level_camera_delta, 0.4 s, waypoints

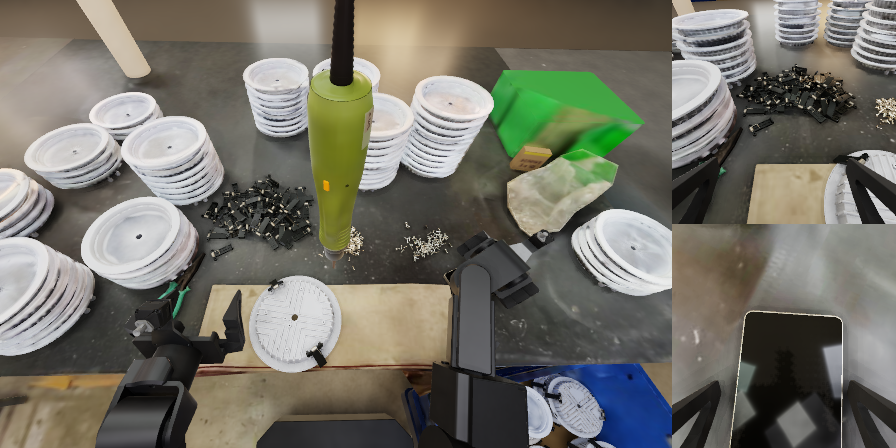R 363 519 209, 49 83 27, 47 1 -88, 99. L -203 414 115, -2 35 94, 100 3 0, 99. Camera 534, 2 85 53, 100 -2 0

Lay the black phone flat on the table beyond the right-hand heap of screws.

R503505499498500500500 L501502499
